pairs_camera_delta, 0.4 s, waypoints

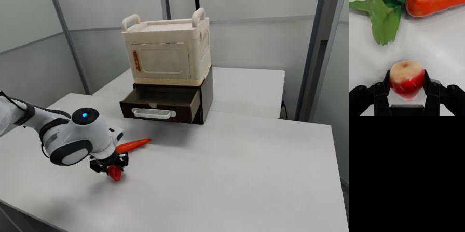R -235 216 896, 4 63 78, 97 -23 13, 54. Camera 667, -13 -83 -55

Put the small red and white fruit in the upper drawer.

position x=-8 y=-65 z=-42 rotation rx=+0.0 ry=+0.1 rz=-0.2 grip=-40
